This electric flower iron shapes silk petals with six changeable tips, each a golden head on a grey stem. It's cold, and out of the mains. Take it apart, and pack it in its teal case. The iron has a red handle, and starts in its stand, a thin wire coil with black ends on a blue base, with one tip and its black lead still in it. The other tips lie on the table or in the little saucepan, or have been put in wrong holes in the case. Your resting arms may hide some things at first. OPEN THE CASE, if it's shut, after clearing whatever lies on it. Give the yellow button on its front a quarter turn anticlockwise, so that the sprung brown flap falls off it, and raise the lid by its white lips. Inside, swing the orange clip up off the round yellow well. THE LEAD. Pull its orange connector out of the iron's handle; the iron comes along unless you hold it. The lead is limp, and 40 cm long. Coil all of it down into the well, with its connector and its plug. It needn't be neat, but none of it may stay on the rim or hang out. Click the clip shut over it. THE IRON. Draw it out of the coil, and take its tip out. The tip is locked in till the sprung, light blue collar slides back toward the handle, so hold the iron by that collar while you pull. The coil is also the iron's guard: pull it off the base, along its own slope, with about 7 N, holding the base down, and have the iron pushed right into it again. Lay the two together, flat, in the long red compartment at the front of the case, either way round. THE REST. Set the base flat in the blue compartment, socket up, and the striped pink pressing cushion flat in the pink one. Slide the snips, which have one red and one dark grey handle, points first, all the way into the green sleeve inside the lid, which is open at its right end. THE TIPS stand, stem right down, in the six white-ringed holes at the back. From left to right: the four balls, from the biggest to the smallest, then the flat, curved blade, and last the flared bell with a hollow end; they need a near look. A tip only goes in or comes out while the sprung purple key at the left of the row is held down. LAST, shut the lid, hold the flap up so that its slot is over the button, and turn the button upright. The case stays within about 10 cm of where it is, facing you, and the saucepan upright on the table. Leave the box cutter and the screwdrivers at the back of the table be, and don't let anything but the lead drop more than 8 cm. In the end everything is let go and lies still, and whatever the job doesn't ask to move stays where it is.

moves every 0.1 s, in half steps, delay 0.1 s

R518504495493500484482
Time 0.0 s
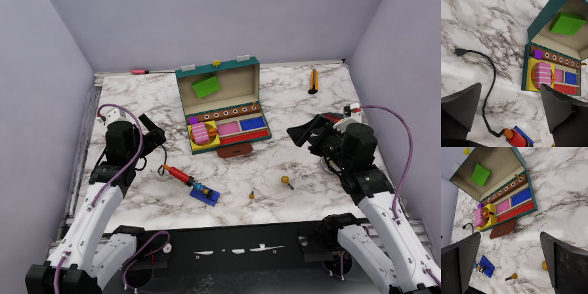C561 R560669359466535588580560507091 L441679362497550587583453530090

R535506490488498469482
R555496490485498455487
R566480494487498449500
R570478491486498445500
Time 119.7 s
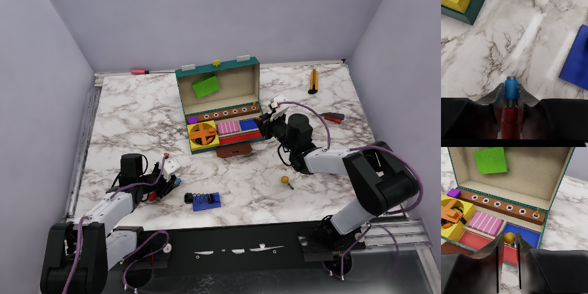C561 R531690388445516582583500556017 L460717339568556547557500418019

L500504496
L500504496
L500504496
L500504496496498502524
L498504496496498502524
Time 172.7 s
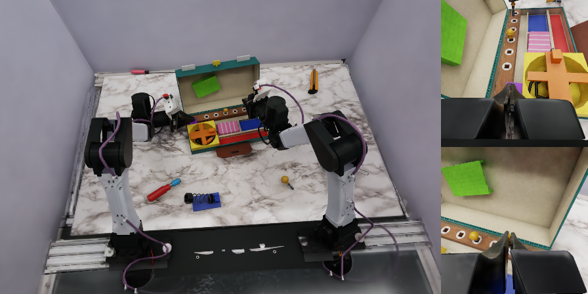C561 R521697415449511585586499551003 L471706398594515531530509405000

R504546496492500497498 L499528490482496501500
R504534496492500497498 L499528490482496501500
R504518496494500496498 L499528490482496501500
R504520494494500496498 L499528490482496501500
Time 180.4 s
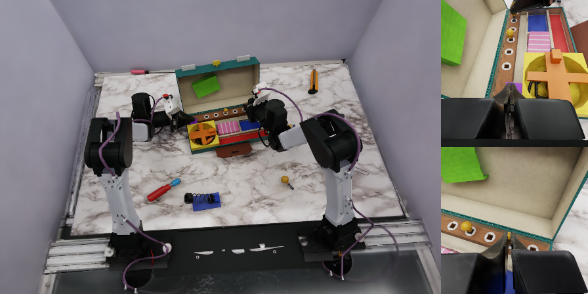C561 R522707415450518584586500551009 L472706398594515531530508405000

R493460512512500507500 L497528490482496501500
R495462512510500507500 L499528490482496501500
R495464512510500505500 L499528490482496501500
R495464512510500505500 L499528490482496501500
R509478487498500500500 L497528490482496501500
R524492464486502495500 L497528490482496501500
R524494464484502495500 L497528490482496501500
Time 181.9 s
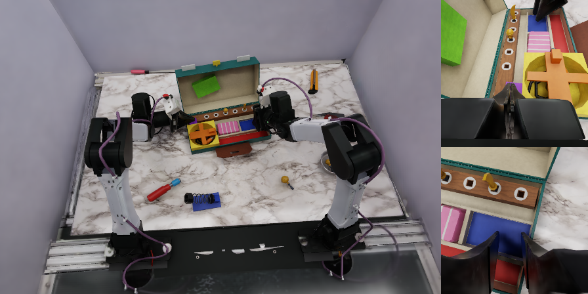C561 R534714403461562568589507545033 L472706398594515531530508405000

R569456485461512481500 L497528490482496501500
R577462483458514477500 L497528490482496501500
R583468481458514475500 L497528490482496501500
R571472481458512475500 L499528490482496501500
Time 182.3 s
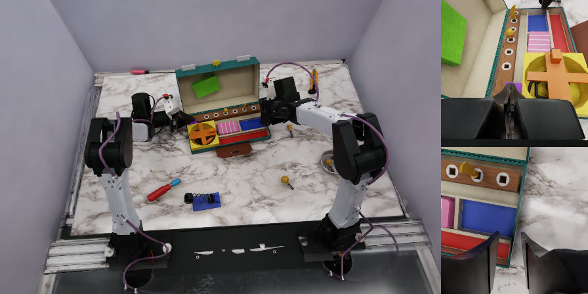C561 R543709401469578554592510538033 L472706398594515531530508405000

R565486478456508475500 L499528490482496501500
R567494478454508473500 L497528490482496501500
R569496478456508473500 L497528490482496501500
R569494478456508473500 L499528490482496501500
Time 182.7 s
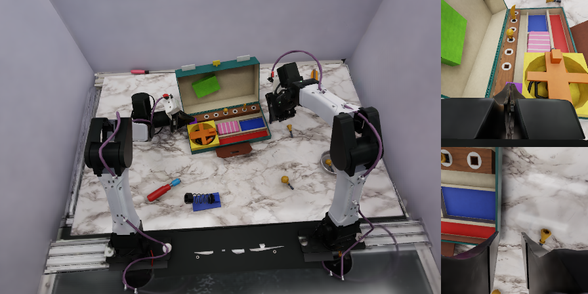C561 R551708398480592535595509530033 L472706398594515531530508405000

R567494478456508473500 L499528490482496501500
R565496480456506475500 L497528490482496501500
R563502476454506473500 L497528490482496501500
R558504472456506475500 L499528490482496501500
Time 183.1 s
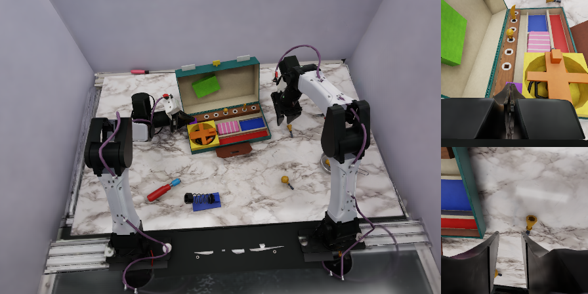C561 R558710397491599513597506523033 L472706398594515531530508405000

R546498473467502478500 L497528490482496501500
R533492486481500485500 L499528490482496501500
R522486501495498490500 L497528490482496501500
R515484519504498494500 L497528490482496501500
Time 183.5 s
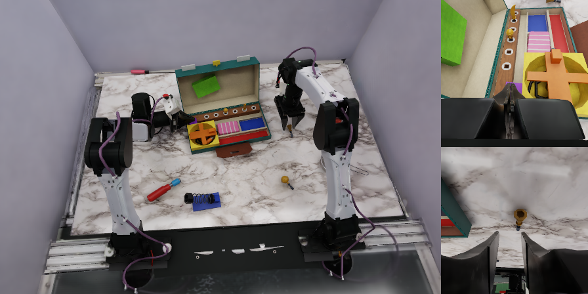C561 R563713394499600494598502520033 L472706398594515531530508405000

R514488529508500495500 L497528490482496501500
R512492531510500497500 L497528490482496501500
R514496529510500497500 L499528490482496501500
R512494529510498497500 L499528490482496501500
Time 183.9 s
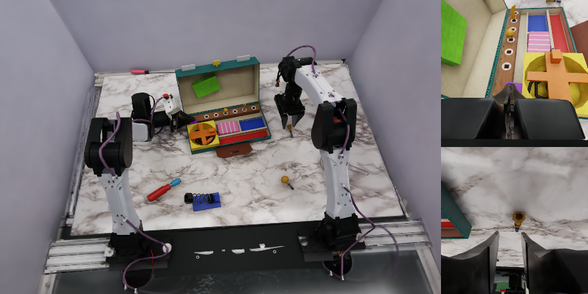C561 R563713395499600494598502520033 L472706398594515531530508405000

R510490529510498497500 L497528490482496501500
R510488525510498497500 L497528490482496501500
R509488517510498497500 L497528490482496501500
R511486515508498497500 L499528490482496501500
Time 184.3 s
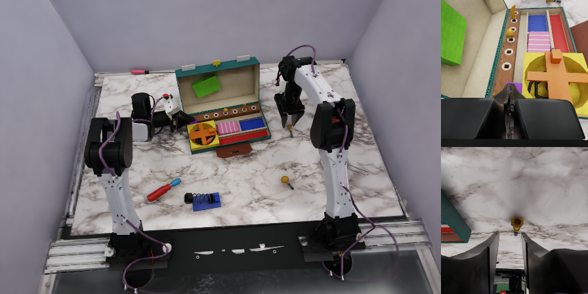C561 R563714397499600494598502519033 L472706398594515531530508405000

R511486515510498497500 L499528490482496501500
R511486515510498497500 L497528490482496501500
R509486515508498497500 L497528490482496501500
R507486512508498497500 L497528490482496501500
R505486510508498497500 L499528490482496501500
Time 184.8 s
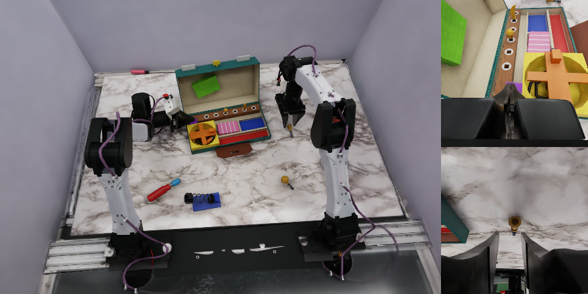C561 R564714398500600495598501519033 L472706398594515531530508405000

R501488508506498500500 L499528490482496501500
R498488506 L497528490482496501500
R498488504 L497528490482496501500
R498488504 L497528490482496501500
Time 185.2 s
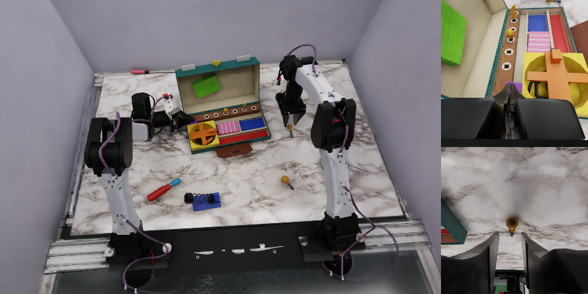C561 R565714398501600496598500520033 L472706398594515531530508405000

R498488504 L497528490482496501500
R498488504 L499528490482496501500
R498490504 L497528490482496501500
R498494502 L497528490482496501500
L497528490482496501500
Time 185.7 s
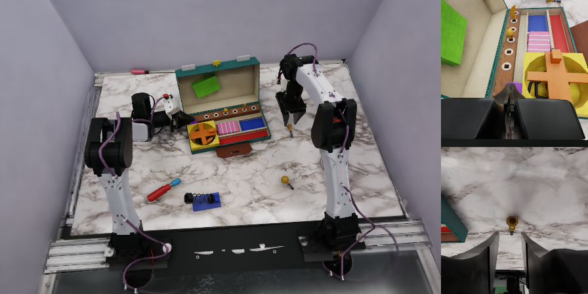C561 R565713399500600497598500520033 L472706398594515531530508405000

L497528490482496501500
L499528490482496501500
L499528490482496501500
L497528490482496501500
R499514508502508500500 L497528490482496501500
R499524516506514502500 L497528490482496501500
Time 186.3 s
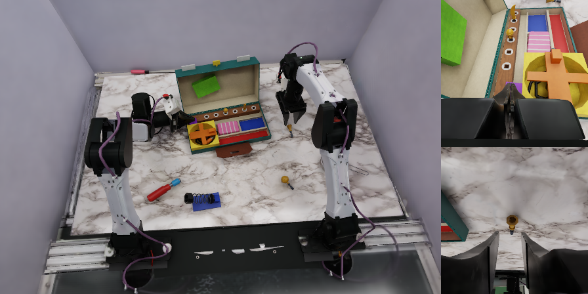C561 R565712399500600498598500520033 L472706398594515531530508405000

R499528518506516502500 L497528490482496501500
R502532506500514500500 L499528490482496501500
R506532494494510498500 L499528490482496501500
R507534484490506499500 L497528490482496501500
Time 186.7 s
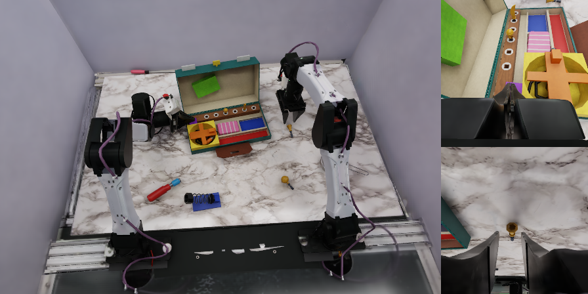C561 R565714402499600502599500517033 L472706398594515531530508405000

R507536480488504499500 L497528490482496501500
R507538482490504499500 L497528490482496501500
R505538486492504499500 L497528490482496501500
R503538488494504498500 L499528490482496501500
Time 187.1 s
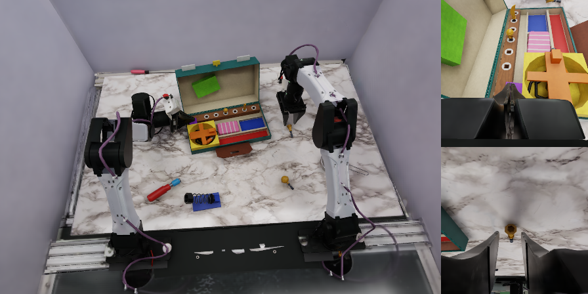C561 R565716401500600500599500516033 L472706398594515531530508405000

R501530492494504498500 L499528490482496501500
R501524492496504498500 L497528490482496501500
R502518494 L497528490482496501500
R501520492494504498500 L497528490482496501500
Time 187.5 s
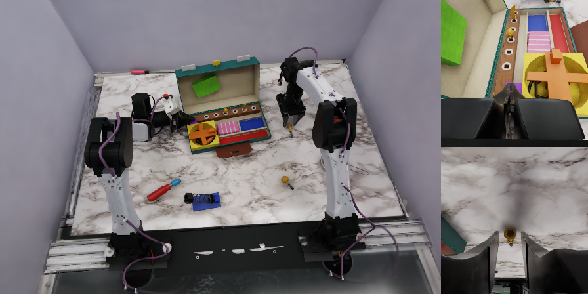C561 R565718400500600500599500516033 L472706398594515531530508405000

R501518490494504498500 L497528490482496501500
R501518490494504498500 L497528490482496501500
R501518490494504498500 L499528490482496501500
R501516490494502498500 L497528490482496501500
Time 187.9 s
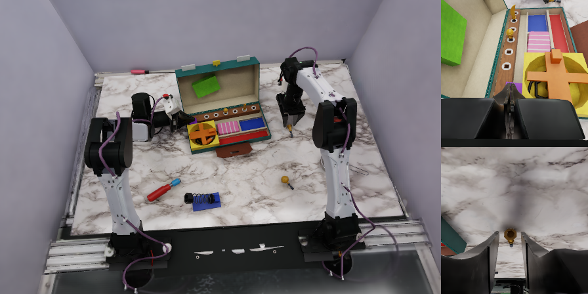C561 R565718400500600500599500516033 L472706398594515531530508405000

R501514492 L497528490482496501500
R502512494 L499528490482496501500
R502512496 L499528490482496501500
R502510496 L497528490482496501500
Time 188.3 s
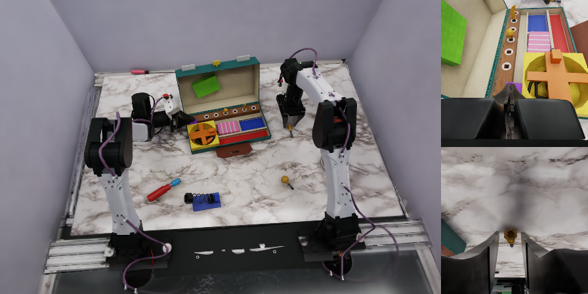C561 R565719400500600499599500515033 L472706398594515531530508405000

R502510498 L497528490482496501500
R502510498 L497528490482496501500
R502508498 L499528490482496501500
L497528490482496501500
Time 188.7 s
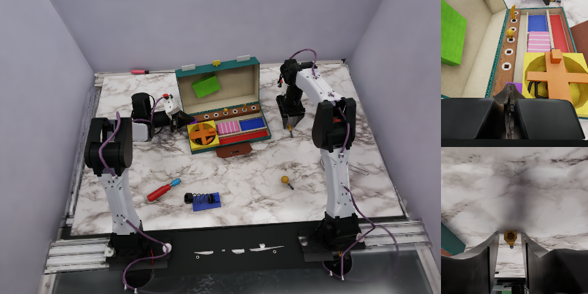C561 R566720399500600498599500515033 L472706398594515531530508405000

L497528490482496501500
L497528490482496501500
L497528490482496501500
L499528490482496501500
L497528490482496501500
L497528490482496501500
L497528490482496501500
L497528490482496501500
L499528490482496501500
R500498502502500500466 L497528490482496501500
R500496502502500500466 L497528490482496501500
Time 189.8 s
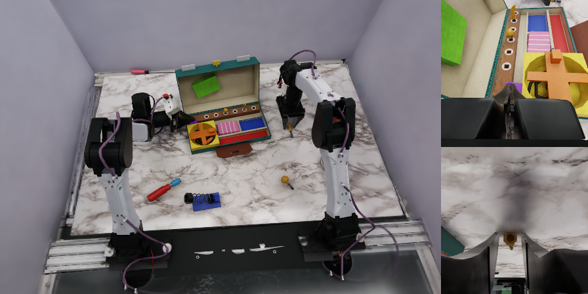C561 R566720399501600497599500515027 L472706398594515531530508405000

R500496500500500500479 L497528490482496501500
R500498500500500500483 L497528490482496501500
R500498500500500500483 L499528490482496501500
R500498502502500500483 L499528490482496501500
R496472504502500502490 L497528490482496501500
R494444506 L497528490482496501500
R485432521518496507490 L497528490482496501500
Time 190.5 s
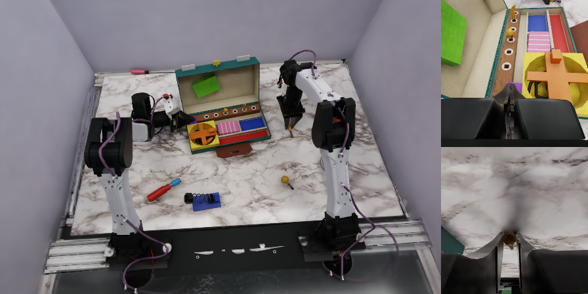C561 R566720399501600498599500515018 L472706398594515531530508405000

R480432533535494512490 L497528490482496501500
R474444526541492515490 L497528490482496501500
R466432532553490519490 L497528490482496501500
R455418553566486522490 L497528490482496501500
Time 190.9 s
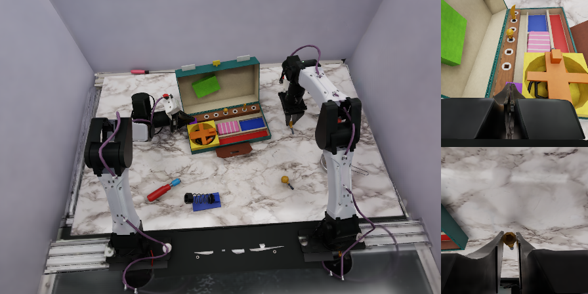C561 R565714400499600506599500515018 L472706398594515531530508405000

R448416564570486526490 L497528490482496501500
R440420570572484525490 L497528490482496501500
R432426571572482525490 L499528490482496501500
R428428563570482526490 L497528490482496501500
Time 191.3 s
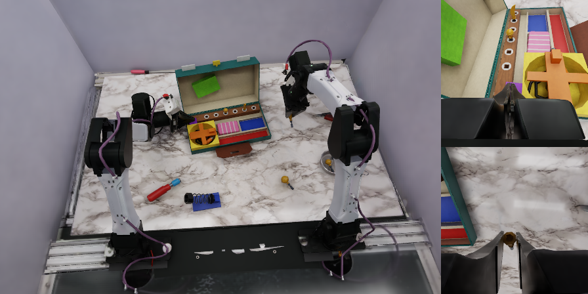C561 R563705404492595531598503518018 L472706398594515531530508405000

R426424561570480526490 L497528490482496501500
R426418561572482525490 L499528490482496501500
R426412561572482523490 L497528490482496501500
R424412559574482523490 L497528490482496501500
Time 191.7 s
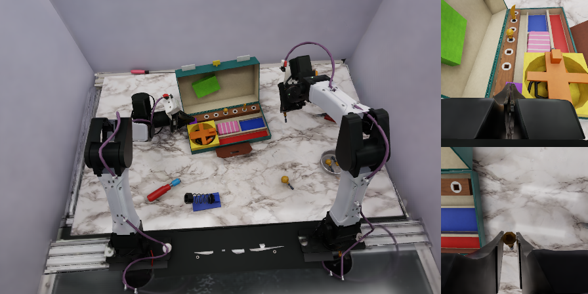C561 R558701407483583553597505523018 L472706398594515531530508405000

R424410559574480523490 L497528490482496501500
R424412557576480525490 L497528490482496501500
R423408555576480525490 L497528490482496501500
R421406553578480525490 L497528490482496501500
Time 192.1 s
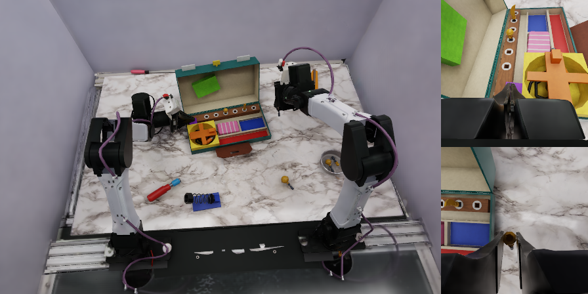C561 R552698411476567570596505529018 L472706398594515531530508405000

R419400551578480525490 L497528490482496501500
R419400547580480525490 L497528490482496501500
R422400541580480525490 L497528490482496501500
R426408535578480523490 L497528490482496501500
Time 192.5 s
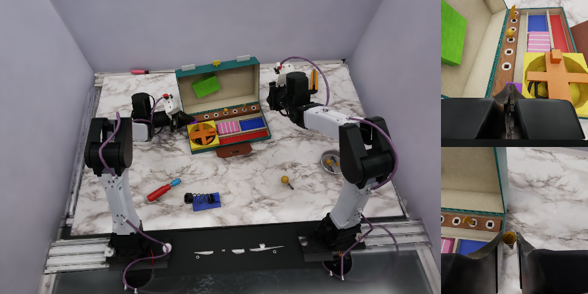C561 R545695416468545583594504535018 L472706398594515531530508405000

R428422531572482521490 L497528490482496501500
R437460518551484515490 L497528490482496501500
R448490505533484508490 L497528490482496501500
R460502495518486505490 L499528490482496501500
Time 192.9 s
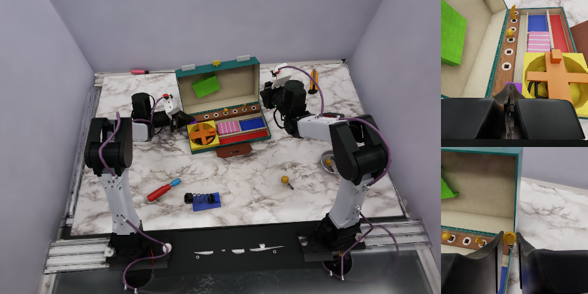C561 R538691419462523589592501539018 L472706398594515531530508405000

R468490496516488503490 L497528490482496501500
R466492496514490505490 L497528490482496501500
R464496494514490503490 L497528490482496501500
R463500492512490503490 L499528490482496501500
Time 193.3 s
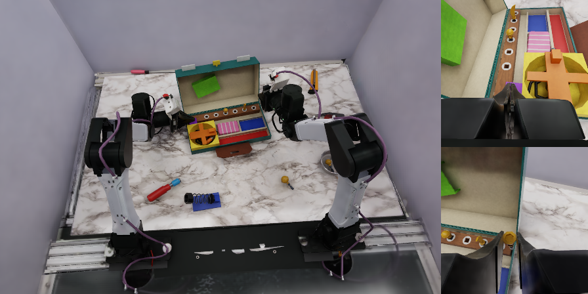C561 R537693419460521589591501540018 L472706398594515531530508405000

R467504492512490503490 L497528490482496501500
R470498494512492503490 L497528490482496501500
R472496496514492503490 L497528490482496501500
R472494496514492503490 L497528490482496501500
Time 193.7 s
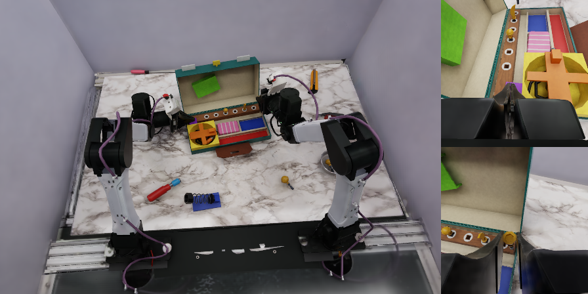C561 R535697418459522589591501542018 L472706398594515531530508405000

R472494496514492503490 L499528490482496501500
R472496496512494503490 L497528490482496501500
R472494496512494503490 L497528490482496501500
R474490498512494503490 L497528490482496501500
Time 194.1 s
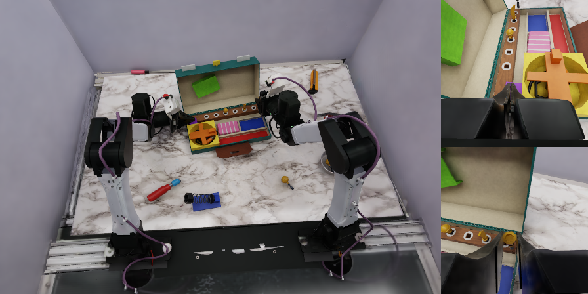C561 R535699417458521588591501542018 L472706398594515531530508405000

R478486499512494503490 L497528490482496501500
R480482499512494503490 L499528490482496501500
R480482499512494503490 L499528490482496501500
R480482499512494503490 L497528490482496501500
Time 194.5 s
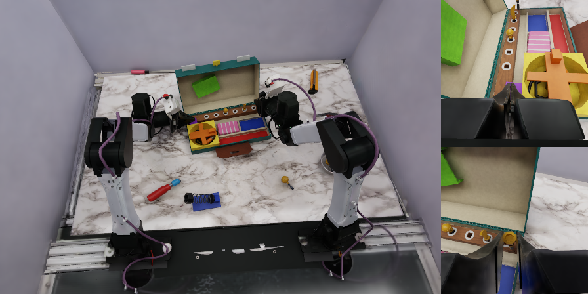C561 R534699417458521588590501543018 L472706398594515531530508405000

R482484499510496503490 L497528490482496501500
R486488499508496503490 L497528490482496501500
R492490501506498502490 L497528490482496501500
R498494500 L497528490482496501500
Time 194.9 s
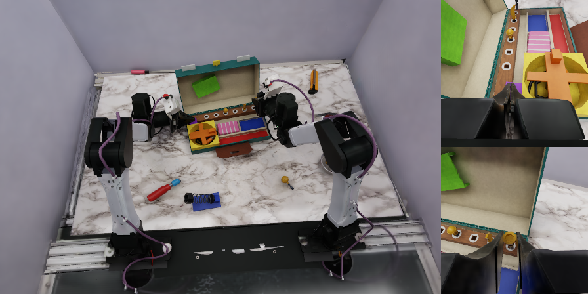C561 R532698417456517588590500544018 L472706398594515531530508405000

L497528490482496501500
L499528490482496501500
L497528490482496501500
L497528490482496501500
